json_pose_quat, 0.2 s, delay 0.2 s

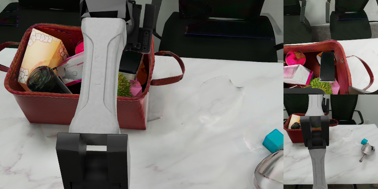R 500 -164 245, 61 -31 -73, -42 -91 3, 74. Camera -90 -47 805, 62 -16 -77, -25 -97 0
{"arm": {"position": [0.500, -0.164, 0.245], "rotation": [0.093, 0.909, -0.194, 0.357], "gripper": 0.074}}

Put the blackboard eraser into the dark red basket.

{"arm": {"position": [0.493, -0.155, 0.246], "rotation": [0.078, 0.913, -0.195, 0.350]}}
